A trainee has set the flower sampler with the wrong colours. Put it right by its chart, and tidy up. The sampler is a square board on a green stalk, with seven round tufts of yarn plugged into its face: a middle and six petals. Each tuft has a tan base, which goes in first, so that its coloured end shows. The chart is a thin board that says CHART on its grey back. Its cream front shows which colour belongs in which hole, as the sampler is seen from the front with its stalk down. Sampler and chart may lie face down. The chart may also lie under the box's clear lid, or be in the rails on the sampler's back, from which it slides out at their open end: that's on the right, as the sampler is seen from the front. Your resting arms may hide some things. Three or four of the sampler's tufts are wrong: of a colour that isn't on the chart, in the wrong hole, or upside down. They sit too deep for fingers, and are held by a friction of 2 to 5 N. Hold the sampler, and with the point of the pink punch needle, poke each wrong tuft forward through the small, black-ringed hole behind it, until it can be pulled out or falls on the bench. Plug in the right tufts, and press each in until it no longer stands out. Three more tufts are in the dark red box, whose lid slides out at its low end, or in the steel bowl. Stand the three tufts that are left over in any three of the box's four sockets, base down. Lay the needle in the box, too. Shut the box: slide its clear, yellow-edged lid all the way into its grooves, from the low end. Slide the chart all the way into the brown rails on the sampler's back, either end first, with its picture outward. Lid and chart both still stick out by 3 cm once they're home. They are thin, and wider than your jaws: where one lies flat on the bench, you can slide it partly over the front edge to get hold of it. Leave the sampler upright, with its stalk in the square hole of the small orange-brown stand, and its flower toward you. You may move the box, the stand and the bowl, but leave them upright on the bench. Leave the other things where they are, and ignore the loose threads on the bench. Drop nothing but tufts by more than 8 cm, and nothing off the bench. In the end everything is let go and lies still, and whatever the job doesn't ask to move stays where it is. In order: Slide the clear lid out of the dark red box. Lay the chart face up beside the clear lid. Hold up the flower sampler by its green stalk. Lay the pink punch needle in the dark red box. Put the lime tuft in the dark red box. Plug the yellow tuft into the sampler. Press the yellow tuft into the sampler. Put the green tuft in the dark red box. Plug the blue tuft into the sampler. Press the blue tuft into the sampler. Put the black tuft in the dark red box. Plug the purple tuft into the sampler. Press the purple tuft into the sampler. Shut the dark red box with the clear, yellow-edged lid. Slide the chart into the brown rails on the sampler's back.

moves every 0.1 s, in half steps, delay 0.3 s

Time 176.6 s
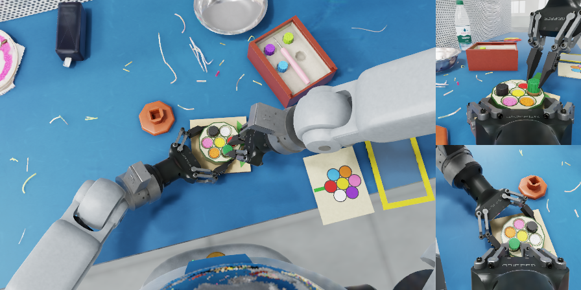C574 R501740317451587508518501598021e603611310 L501749324579533552555500416090e399697210

R546478568502482498490
R530484550502490500490
R531490552502490500490e506494493
R540492550500482500490
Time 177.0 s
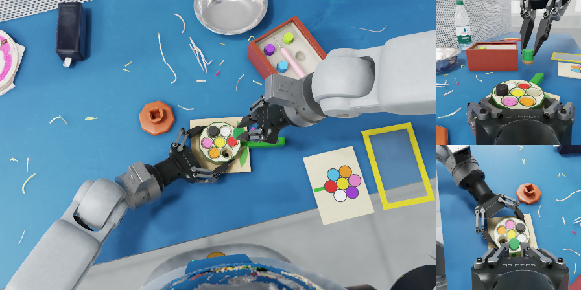C574 R507729324450587502505501600021e607602305 L501749324579533552555500416090e399697210

R548492572502482498490
R533494552502490498490
R532494550502488498490
R538494549500482500490
